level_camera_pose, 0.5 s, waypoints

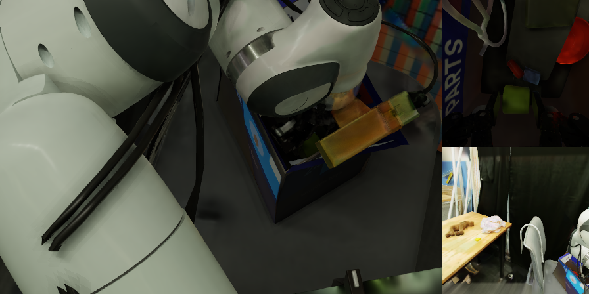R 114 1060 483, -5 100 -3, 84 6 55, 43. Camera 810, -1 91 41, 100 1 0
R529765371495600497584506555043

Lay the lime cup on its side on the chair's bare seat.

R529766371497600498584504555043
